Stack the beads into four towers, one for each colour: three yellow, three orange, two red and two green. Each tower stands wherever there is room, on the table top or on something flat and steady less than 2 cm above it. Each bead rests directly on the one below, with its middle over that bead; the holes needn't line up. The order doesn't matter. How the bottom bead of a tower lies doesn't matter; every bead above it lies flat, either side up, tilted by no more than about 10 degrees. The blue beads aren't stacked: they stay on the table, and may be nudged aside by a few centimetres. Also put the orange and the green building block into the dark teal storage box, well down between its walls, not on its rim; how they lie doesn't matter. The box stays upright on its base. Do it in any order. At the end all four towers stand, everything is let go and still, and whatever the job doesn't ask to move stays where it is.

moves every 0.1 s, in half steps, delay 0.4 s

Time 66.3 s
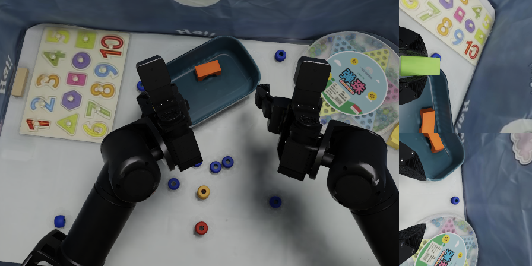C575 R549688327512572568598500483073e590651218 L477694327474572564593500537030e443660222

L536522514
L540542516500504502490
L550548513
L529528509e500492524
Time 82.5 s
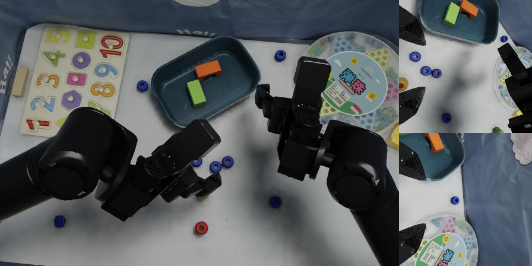C575 R549689327512572568598500483073e590651218 L506687287545583534560500420070e405638246

hold
hold
hold
hold
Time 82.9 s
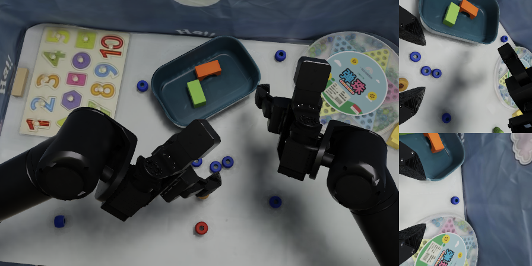C575 R549689327512572568598500483073e590651218 L506687287545583534560500420070e405638246

done
